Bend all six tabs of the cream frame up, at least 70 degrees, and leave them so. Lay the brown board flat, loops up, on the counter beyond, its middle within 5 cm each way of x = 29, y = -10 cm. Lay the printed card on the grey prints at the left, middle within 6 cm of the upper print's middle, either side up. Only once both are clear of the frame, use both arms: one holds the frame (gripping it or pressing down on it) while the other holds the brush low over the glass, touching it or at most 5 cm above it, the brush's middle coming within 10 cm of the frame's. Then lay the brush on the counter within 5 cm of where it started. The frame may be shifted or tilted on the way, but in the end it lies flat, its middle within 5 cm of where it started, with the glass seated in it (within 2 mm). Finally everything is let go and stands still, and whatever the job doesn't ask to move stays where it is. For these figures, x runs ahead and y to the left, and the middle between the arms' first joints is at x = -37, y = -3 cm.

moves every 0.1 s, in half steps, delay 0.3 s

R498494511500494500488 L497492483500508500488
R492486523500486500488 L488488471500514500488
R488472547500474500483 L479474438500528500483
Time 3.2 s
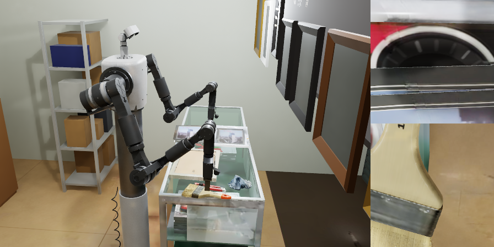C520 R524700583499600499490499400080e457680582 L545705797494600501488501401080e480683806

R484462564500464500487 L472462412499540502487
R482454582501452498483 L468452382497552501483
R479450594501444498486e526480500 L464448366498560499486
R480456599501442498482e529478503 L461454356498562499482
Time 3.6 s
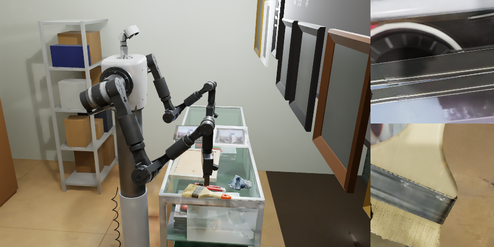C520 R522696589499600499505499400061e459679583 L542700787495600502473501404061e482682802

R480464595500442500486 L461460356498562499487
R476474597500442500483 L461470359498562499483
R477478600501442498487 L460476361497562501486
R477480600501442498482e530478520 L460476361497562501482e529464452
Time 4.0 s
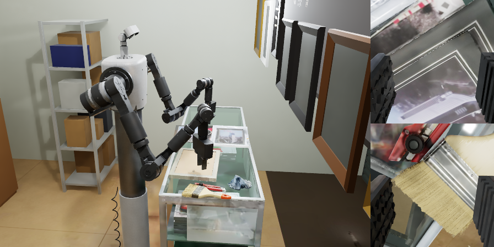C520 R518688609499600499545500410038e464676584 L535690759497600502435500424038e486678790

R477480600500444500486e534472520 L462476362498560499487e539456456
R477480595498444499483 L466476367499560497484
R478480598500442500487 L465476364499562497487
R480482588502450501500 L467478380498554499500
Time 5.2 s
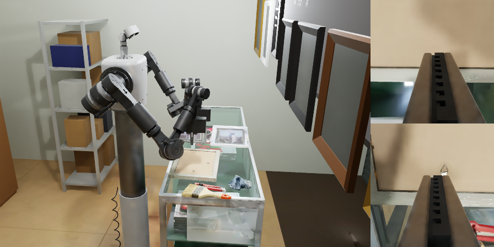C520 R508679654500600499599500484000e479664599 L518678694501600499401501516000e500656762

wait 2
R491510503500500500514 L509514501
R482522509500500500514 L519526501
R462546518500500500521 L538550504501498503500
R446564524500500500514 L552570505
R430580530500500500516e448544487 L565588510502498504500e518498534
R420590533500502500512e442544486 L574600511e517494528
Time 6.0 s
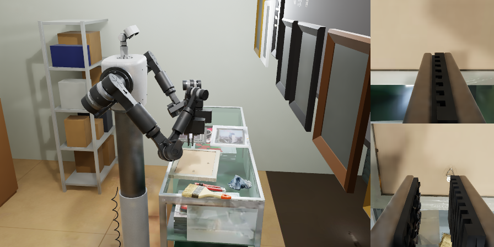C520 R506680655500600500599500485015e477665599 L520680694500600500401501517000e500656763

R429586525 L570592513503498502500
R438578521 L555582510
R458558516 L536560507
R473542508 L520542506503500502500
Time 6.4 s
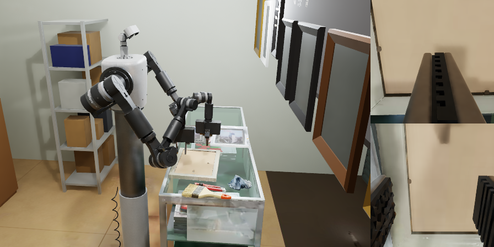C520 R492698662501600500599499483040e466674598 L534700694497600499401498516000e503656769

R488524504e504496483 L509524504
R493514500e513488480 L503512502
R503504495 L500504500
hold
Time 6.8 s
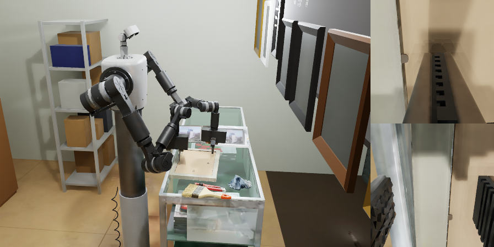C520 R485709665501600500599499483040e459679596 L541712696496600501401496516000e503656770

hold
hold
hold
R500512500 L497500498
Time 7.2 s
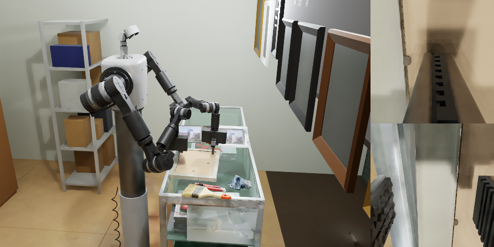C520 R485710665501600500599499483040e460678594 L541713696496600501401496516000e503656769

R501522498499502502500 L494500494
R499522497 L495500497
R498518499
R498514499500500500495e511490483
R500510500500500500495e517486482
R502506497498500499463 L503506499
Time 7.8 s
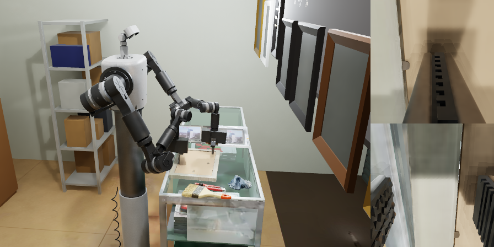C520 R485713665500600500598500482040e460679593 L541712695496600501401496516000e503656769

R501504498500500500464 L506512499
R500502500500500500477 L503512499e491510499
R500500500500500500477e514488490 L502510501e489512498
R500500500500500500477e517486489 L501506498
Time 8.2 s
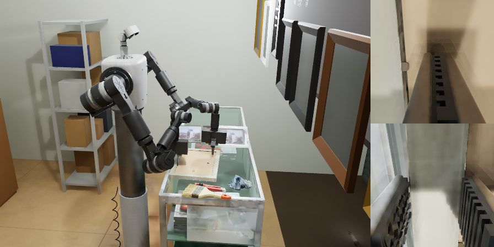C520 R485715665500600499598499483024e461677591 L541713695496600501401496516000e503656769

R502500497 L504504498
L508502498
L511500498
Re517486489 L511500498
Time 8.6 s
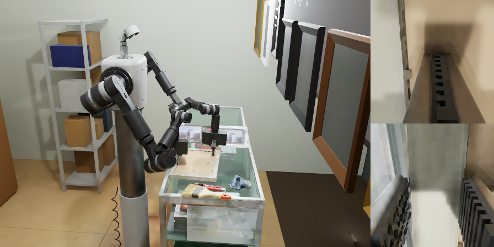C520 R485715665501600500598499483024e463676590 L542715695496600501401496516000e502657768

Re520482487 L510500499
R502500497 L510498499
L513498499
L513500499
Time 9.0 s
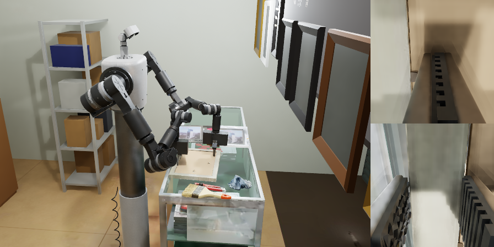C520 R485715665501600500598499482024e464675589 L543715694496600501401496517000e502655767

L513498499
Re519482489 L510496499
Re522480486 L509494501
L511494502
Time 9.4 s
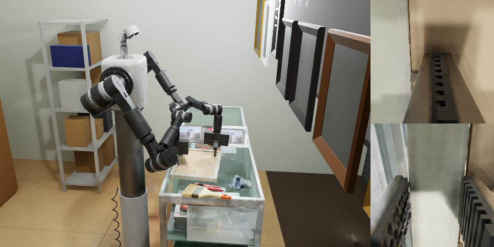C520 R486715665502600500598498481024e465674588 L544715693495600501402495517000e503654766

L512492501
R496502499 L510492499
R496502499 L510490499
R496502499e519480489 L512490501
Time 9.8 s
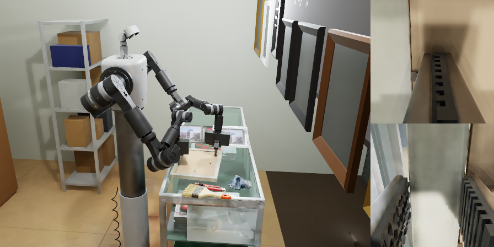C520 R487715666502600500598498480024e467672587 L545715693495600501402495517000e504653765

R494502498e523478487 L511490502
R496500495 L511488502
R502500497 L503488499
L492488504498486499500e503506514
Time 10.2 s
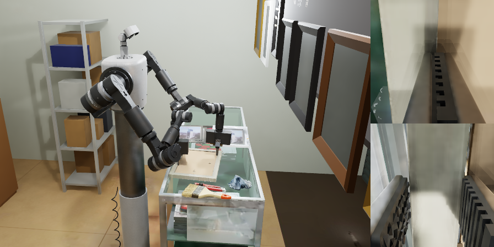C520 R485715666501600501598499482025e468671587 L548713693496600501401496517000e504651765

L483490508498472499500e497518519
Re518480491 L463492519500444500500
Re521478490 L446492524500418500500
L433500525497406501500
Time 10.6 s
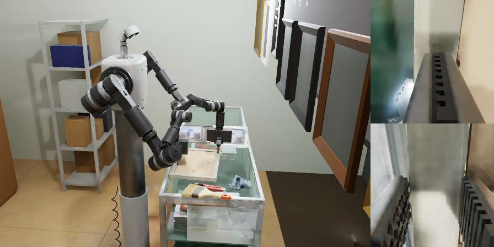C520 R485715666501600500598499483024e469670586 L548710694497600500400497508000e504652766

L427504526497402501500
L425506527498402503500e435568515
L423504526498400503500e435560512
Re521478490 L437508526500414500500
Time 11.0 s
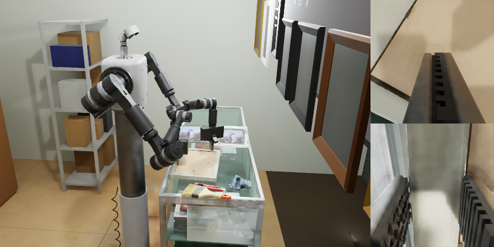C520 R485715666501600500598499483024e471668585 L537708699499600498415498447000e496664769

Re522474488 L443514520497430501500
R501500496 L460514510499458502500
L477516502499482502500e498510521
L493514500499492502500e519500529
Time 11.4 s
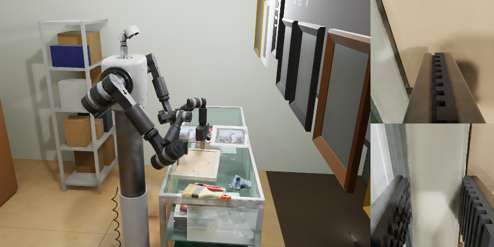C520 R485715666501600500598499483024e472667584 L525709705500600497469497405000e483676771

L504514508
Re516482494 L502508504
Re516482494
R502500497
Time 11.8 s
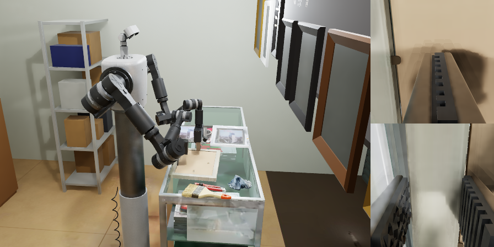C520 R485715666501600500598499483024e473665584 L520712706499600496484496401000e480679773

hold
hold
L502506504
L503512507
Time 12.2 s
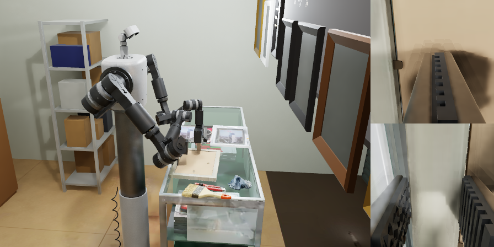C520 R485715666501600500598499483024e474664583 L520712706499600496484496401000e480679774

L501512506
L499512504e512498518
L499508504e516496520
L503504509
L503500507
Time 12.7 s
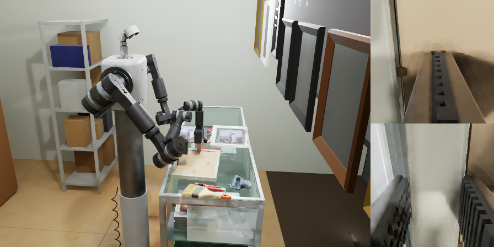C520 R485715666501600500598499483024e474664583 L521714707500600496484496401000e480679775

L503500509
L502500511
L501502510
L502502508
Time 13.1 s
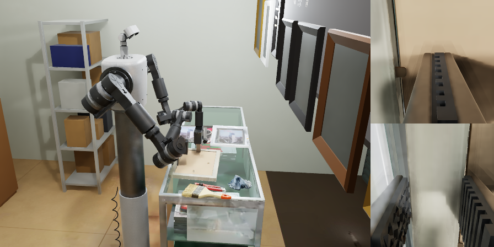C520 R485715666501600500598499483024e474664583 L520715707499600495484495401000e482679778

L503500509e510498514
L503498509e510498514
L504498512
L503498509
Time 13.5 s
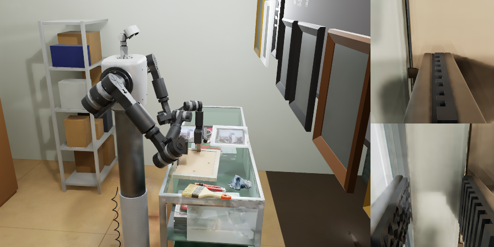C520 R485715666501600500599499483024e474664583 L521715709499600495483495402000e482680779

L503496509
L502494511
L503494509
R498500496 L503494509
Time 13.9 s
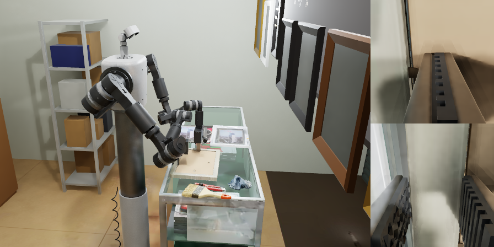C520 R486715666502600501599499484024e475664583 L520715710499600495483494402000e483679781

R498500496 L502494508
L502494508
L502494508
L503490507
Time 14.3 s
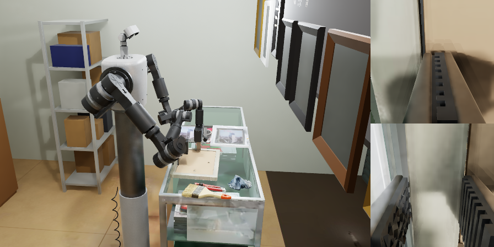C520 R486715666502600501599499484024e475664583 L520714711499600495483495402000e483679782

L504488505
R499502497 L497488501501514498500
R498502496 L489488495502528497500
R499502494 L473488482502558497500
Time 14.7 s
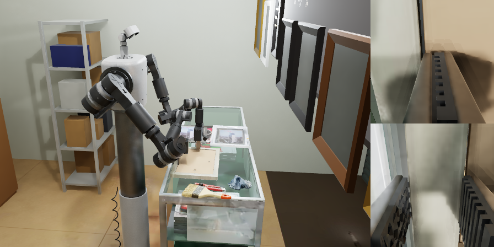C520 R486714667502600502599498485024e475664584 L520712712499600495483495402000e484679782

L458490472502584497500
L454492472503594495500
L452496471503600495500e509490487
L451498470502602494500e497498479
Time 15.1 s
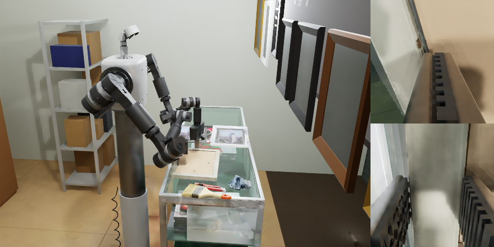C520 R485715666501600500599499484024e475664583 L516710711499600497452497412000e487677782

L443498462502602497500
L453502469503588495500
L455508470501572498500e429534455
L466512480500542500500
